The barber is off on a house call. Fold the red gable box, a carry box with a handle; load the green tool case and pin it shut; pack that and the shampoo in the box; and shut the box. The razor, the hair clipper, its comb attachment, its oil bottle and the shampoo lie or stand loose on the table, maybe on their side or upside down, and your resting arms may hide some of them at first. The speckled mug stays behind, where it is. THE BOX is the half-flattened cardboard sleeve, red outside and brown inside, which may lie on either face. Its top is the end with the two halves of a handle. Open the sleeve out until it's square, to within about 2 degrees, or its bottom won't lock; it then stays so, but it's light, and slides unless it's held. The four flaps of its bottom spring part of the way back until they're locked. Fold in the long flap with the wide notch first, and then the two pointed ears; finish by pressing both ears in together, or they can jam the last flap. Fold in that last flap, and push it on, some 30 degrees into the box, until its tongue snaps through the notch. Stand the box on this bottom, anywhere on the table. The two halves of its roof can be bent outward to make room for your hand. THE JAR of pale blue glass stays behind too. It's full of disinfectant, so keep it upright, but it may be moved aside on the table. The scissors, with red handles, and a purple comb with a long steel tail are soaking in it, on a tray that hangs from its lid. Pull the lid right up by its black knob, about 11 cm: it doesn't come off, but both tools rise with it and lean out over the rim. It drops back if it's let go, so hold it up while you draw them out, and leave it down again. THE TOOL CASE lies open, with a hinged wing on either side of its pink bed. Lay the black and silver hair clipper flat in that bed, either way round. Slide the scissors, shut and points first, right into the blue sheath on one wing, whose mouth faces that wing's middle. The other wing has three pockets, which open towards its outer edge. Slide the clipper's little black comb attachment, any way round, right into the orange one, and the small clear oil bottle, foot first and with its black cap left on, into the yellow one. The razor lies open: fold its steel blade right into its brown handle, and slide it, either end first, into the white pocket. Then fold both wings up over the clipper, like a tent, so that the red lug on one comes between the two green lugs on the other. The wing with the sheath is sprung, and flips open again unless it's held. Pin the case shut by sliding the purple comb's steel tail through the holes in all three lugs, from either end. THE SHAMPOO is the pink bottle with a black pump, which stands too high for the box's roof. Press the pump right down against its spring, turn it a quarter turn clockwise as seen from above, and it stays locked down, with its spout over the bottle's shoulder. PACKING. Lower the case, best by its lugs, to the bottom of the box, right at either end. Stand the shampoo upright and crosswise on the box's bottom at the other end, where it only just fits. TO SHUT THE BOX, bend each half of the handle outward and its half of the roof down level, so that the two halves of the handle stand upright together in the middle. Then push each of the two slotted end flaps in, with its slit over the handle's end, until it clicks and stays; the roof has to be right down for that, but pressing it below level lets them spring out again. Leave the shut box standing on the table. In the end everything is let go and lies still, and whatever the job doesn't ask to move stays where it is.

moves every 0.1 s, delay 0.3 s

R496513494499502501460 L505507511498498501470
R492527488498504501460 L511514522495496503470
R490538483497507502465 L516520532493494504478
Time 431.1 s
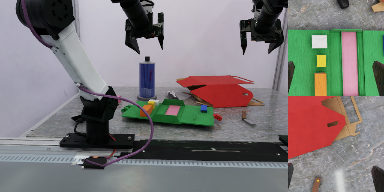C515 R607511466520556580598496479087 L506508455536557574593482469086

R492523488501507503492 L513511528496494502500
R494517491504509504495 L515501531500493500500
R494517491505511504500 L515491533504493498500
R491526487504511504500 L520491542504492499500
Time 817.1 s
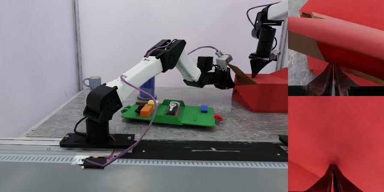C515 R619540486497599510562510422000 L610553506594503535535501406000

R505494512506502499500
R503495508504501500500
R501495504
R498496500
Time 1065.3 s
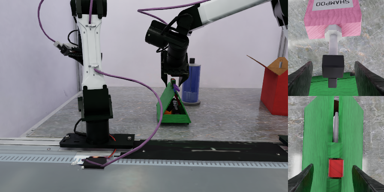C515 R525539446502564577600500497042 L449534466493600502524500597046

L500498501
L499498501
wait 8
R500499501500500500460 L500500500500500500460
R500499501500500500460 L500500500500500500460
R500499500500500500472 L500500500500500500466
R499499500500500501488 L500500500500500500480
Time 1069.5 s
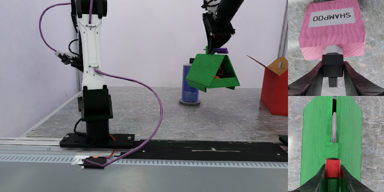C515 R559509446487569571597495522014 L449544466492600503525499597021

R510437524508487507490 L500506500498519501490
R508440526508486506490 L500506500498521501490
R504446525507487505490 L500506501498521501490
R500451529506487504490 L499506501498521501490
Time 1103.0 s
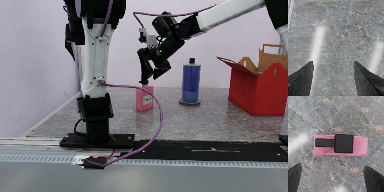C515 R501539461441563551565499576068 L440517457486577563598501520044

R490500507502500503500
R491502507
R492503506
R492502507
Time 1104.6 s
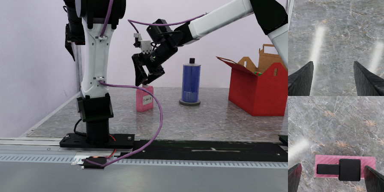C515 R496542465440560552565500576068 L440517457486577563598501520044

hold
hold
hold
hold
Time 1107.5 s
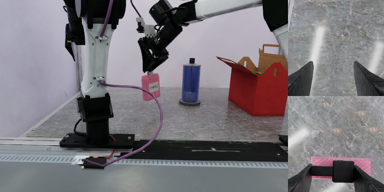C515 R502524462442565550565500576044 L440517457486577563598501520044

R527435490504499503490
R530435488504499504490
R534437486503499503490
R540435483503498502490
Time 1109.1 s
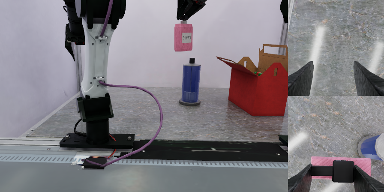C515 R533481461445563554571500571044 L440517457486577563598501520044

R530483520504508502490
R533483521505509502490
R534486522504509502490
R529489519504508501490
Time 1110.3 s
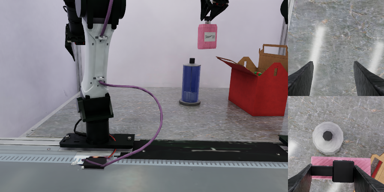C515 R562480484464563569589501546044 L440517457486577563598501520044

R533487512505508500490
R537487513505509500490
R539487512505509500490
R534487510505508500490
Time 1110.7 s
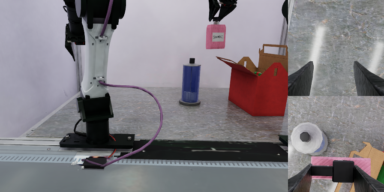C515 R572480488471564571593500537044 L440517457486577563598501520044

R538487510505509500490
R540487510505509500490
R535487508505508500490
R534487506505507500490
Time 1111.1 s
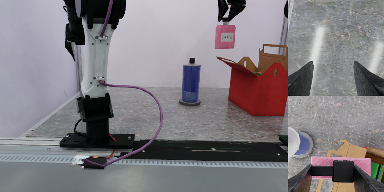C515 R583480493479564574596500528044 L440517457486577563598501520044

R530487505505507500490
R529487504505506499490
R531487504505507499490
R523486501505505499490
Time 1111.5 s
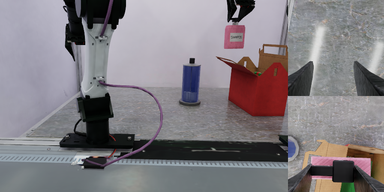C515 R595480496487564576599500517044 L440517457486577563598501520044

R522486501505504499490
R520486500505504499490
R520486500505504499490
R516486499505503499490
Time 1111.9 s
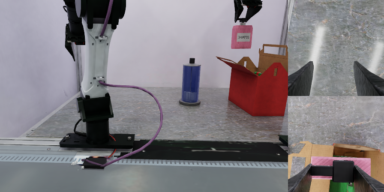C515 R603480498492564577599500511044 L440517457486577563598501520044

R513486499505502499490
R511486498505502499490
R512486498505502499490
R513486498505502499490
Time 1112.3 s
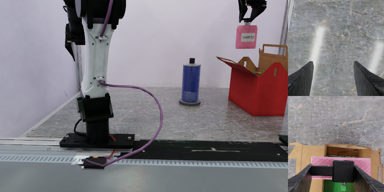C515 R607480498495564577600500506044 L440517457486577563598501520044

R513486498505502499490
R513486498505502499490
R510486498505502499490
R507486498505501499490
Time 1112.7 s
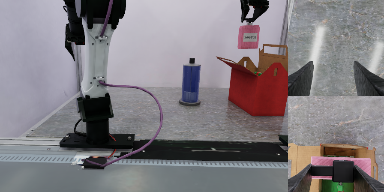C515 R610480499497564577600500504044 L440517457486577563598501520044

R504486497505500499490
R503486497505500499490
R503486497505500499490
R503486497505500499490
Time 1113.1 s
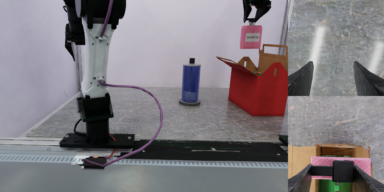C515 R612480499498564577600500502044 L440517457486577563598501520044

R503486497505500499490
R502487498504500500490
R502488498504500500490
R501491498503500500490
R501493499
R500495500
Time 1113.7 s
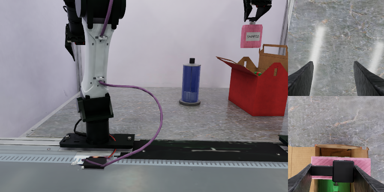C515 R613479499498563578600499503044 L440517457486577563598501520044

hold
R499502501
R500502501
R500502501
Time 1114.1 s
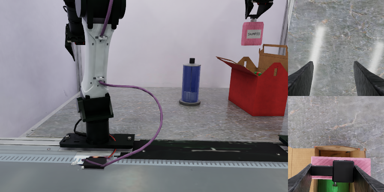C515 R613476498498560580600499503044 L440517457486577563598501520044

R499502501
R499502501
R500502501
R500502501
R500502501
R500502501
R500502501
R500502501
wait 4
R501510503
R503519505
R505528506
R505526504
R504517503505500500490
R502512503507499501490
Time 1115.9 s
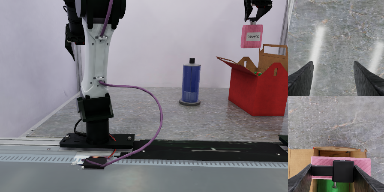C515 R614484499499564577600499502044 L440517457486577563598501520044

R500511502507499501490
R500513503506499501490
R500517504505499500490
R500520503504499500490
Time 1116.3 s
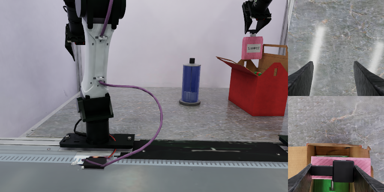C515 R615493500500564577600499501044 L440517457486577563598501520044

R500512501504499500490
R500507500504499500490
R499502501505499501490
R499503500505499501490
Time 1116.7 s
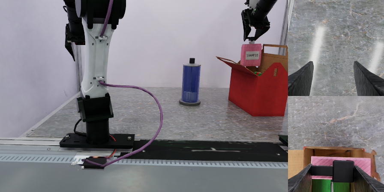C515 R616502501500564577600499501044 L440517457486577563598501520044

R499506499503499501490
R499505498
R499503499
R499502500
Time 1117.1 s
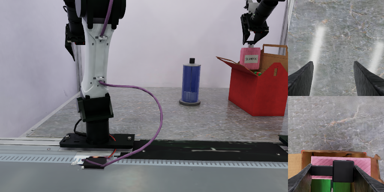C515 R616504503500562578600499501044 L440517457486577563598501520044

R499503500
R499506501
R499508501
R498510501
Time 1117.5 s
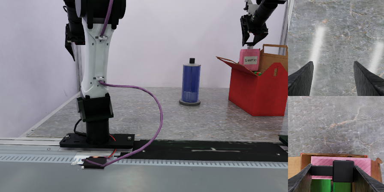C515 R616505504500561579600499501044 L440517457486577563598501520044

R498510501
R498510501
R498509501
R498509501
R499507501
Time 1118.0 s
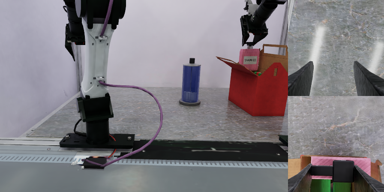C515 R616505504500560580600499501044 L440517457486577563598501520044

R499504501
R499502500
hold
hold
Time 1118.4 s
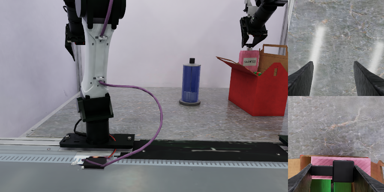C515 R616507504499561579600499502044 L440517457486577563598501520044

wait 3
R500503500
R500506500
R500507500
R500508500
R501507500
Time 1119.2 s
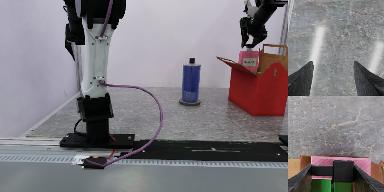C515 R615508504499561579600499502044 L440517457486577563598501520044

R501506500
R501504500
R501504499
R501503499
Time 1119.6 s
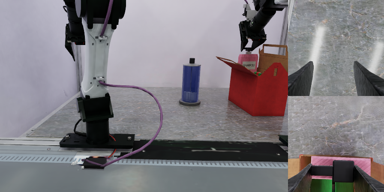C515 R615511505498562579600499503044 L440517457486577563598501520044

R501504499
R502502499
R501502499
R502502499
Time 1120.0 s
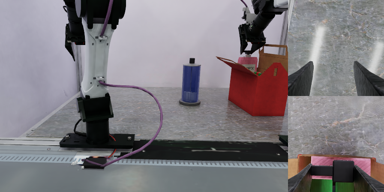C515 R615515505498562579600500503044 L440517457486577563598501520044

R502502498
R502502498
R502503498
R502502498
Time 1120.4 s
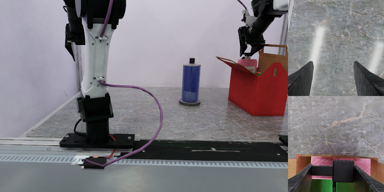C515 R615517505498562579600499503044 L440517457486577563598501520044

R502502497
R502502497
R502503497
R502503497
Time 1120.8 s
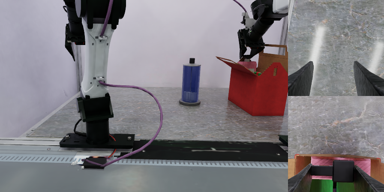C515 R615520505498561579600499503044 L440517457486577563598501520044

R502503496
R502504496
R502504496
R502504496
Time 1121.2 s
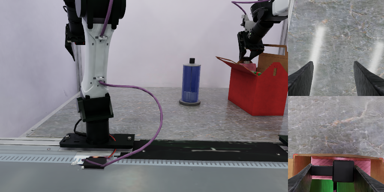C515 R615522505498561579600499503044 L440517457486577563598501520044

R502504496
R502504496
R502504496
R502504496
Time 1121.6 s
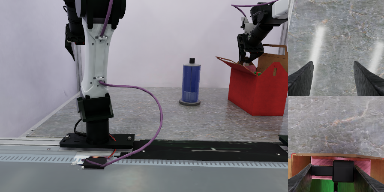C515 R615525505498561579600499503044 L440517457486577563598501520044

R502504496
R502505496
R502506496
R502506496
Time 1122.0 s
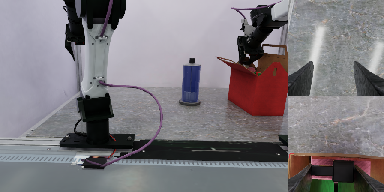C515 R615527505498560580600499503044 L440517457486577563598501520044

R502506496
R502507497
R502507497
R502508497
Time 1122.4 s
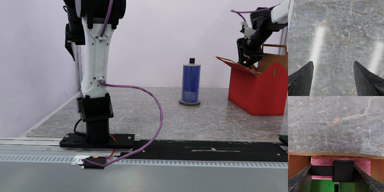C515 R615529505498560580600499503044 L440517457486577563598501520044

R502509497
R502509497
R502510497
R502511497
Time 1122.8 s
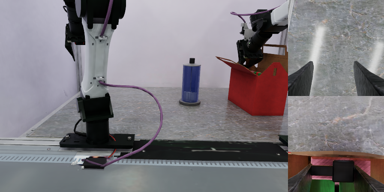C515 R615531505498560580600499503044 L440517457486577563598501520044

R502511497
R502512498
R502513498
R502513498
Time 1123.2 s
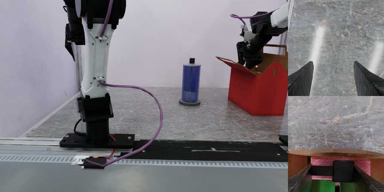C515 R615533505498559581600499503044 L440517457486577563598501520044

R502515498
R502515498
R502514498
R502511498
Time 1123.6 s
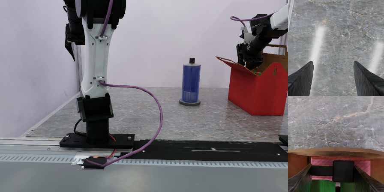C515 R615535505498559581600499503044 L440517457486577563598501520044

R502508498
R503508497497501499490
R502508497497501499490
R502508497497501499490
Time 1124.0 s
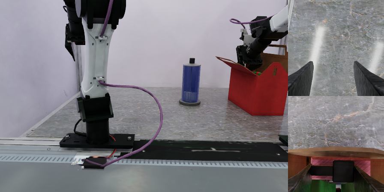C515 R615536505498559581600499503044 L440517457486577563598501520044

R502508497497501499490
R502508497497501500490
R502508497
R501508497
R501507497
R502507497
R502507497
R501507497
R501506497
R501506497
R501503497
R501500496
R501498495
R501495495
R499495495
R496495494
R494495494
R492495494
R490495494
R490495494
R487495494
R485495494
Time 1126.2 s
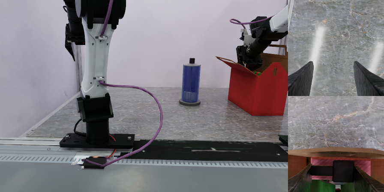C515 R615537505498559581600500502044 L440517457486577563598501520044

R486497494
R487499494
R487502494498498501490
R487504494498498501490
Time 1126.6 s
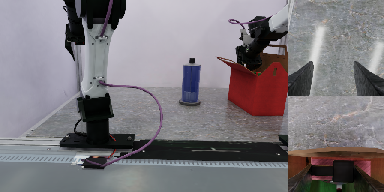C515 R615537505501559581600498501044 L440517457486577563598501520044

R487504494498498501490
R488503494498498501490
R488503494498498502490
R488503494498498502490
R488504494498498502490
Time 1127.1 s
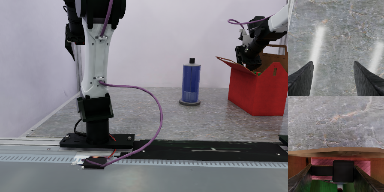C515 R614537505501559581600498500044 L440517457486577563598501520044

R490503494497498502490
R491503494497498502490
R493503495497498502490
R493503495497498502490
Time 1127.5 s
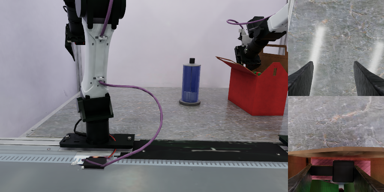C515 R614537505502558581600496500044 L440517457486577563598501520044

R493503495497498502490
R493499495497498502490
R493495495497498502490
R493491495497498502490
R493487495497498502490
R494484495497498502490
R495480496498499502490
R496480497
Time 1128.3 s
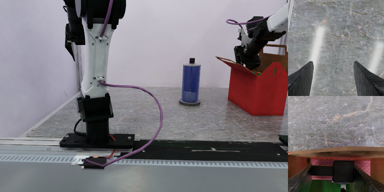C515 R613537505502559581600497500044 L440517457486577563598501520044

R498480499
R499480500
R500480501
R500480501
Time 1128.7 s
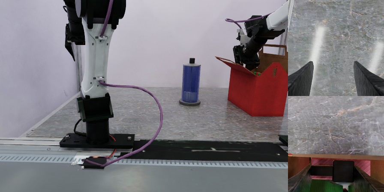C515 R612537503501562578600497501044 L440517457486577563598501520044

R500480501
R500480502503500501490
R500481503504500501490
R501481505505500501490
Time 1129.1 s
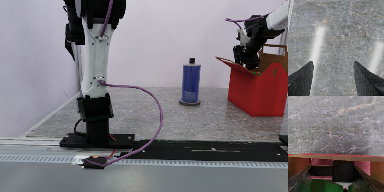C515 R612537503500563577600498501044 L440517457486577563598501520044

R501482506506500501490
R501483507506500500490
R502485508506500500490
R503489508506501499490
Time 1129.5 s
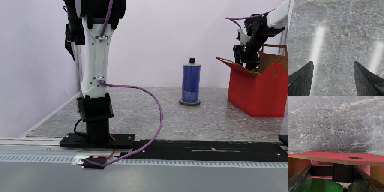C515 R611536502499565576600499502044 L440517457486577563598501520044

R503492508505501499490
R503494508505501499490
R502494508504500499490
R502494507504500499490
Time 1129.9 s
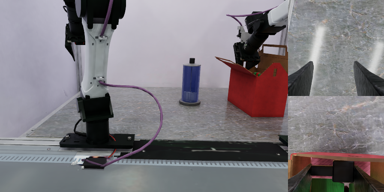C515 R611534501498564577600500502044 L440517457486577563598501520044

R502494507504500499490
R502494507504500499490
R502495507504500499490
R502496506503500499490
R501497504
R501499502
hold
